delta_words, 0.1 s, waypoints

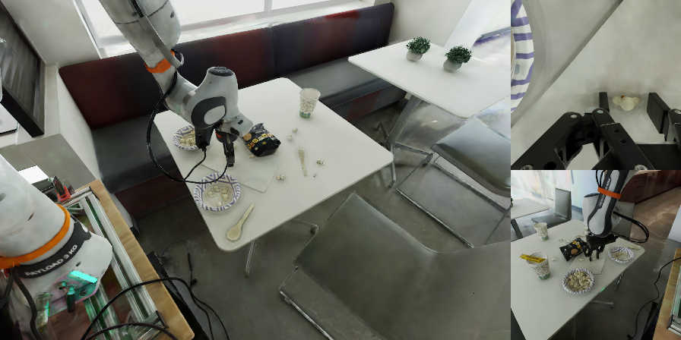R -90 632 603, 0 100 0, -20 0 98, 43. Camera 646, 1 75 66, 100 -1 0

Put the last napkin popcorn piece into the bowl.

R left 1 up 2 near 1 ccw 1 close 1
